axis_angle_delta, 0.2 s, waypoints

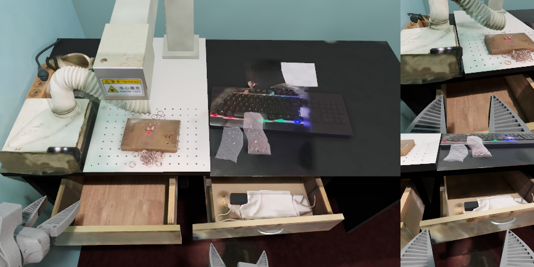R 512 -215 -28, 76 1 -65, 1 -100 -1, 119. L 541 227 57, 78 0 -62, 0 -100 0, 74. Base. Camera 340 -129 721, 57 6 -82, 14 -99 2

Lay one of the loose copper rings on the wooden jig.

right position: 0.0 0.0 0.0; gripper: 11.9
left position: 0.0 -0.1 -0.1; rotation: -0.89 -0.39 -0.23 0.3; gripper: 7.5
base: 0.8 0.1 -1.1
